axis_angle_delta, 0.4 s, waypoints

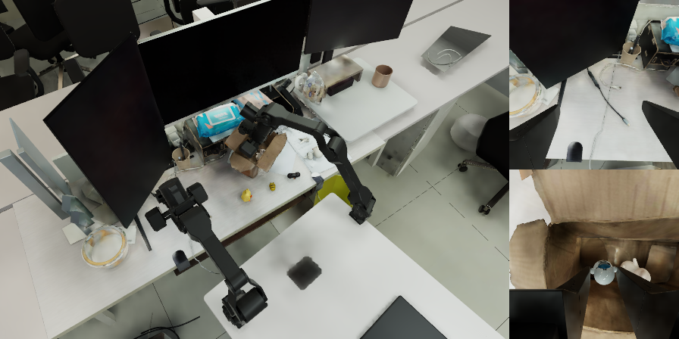R 465 -114 142, 26 19 -95, 35 -93 -10, 24. L 352 298 300, 75 -3 -66, -2 -100 2, 85. Camera -224 422 1230, 45 -36 -82, -62 -78 0

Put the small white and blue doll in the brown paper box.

right position: 1.4 -0.8 -2.1; rotation: 0.57 -0.47 0.68 0.8; gripper: 1.8
left position: 0.0 0.0 0.0
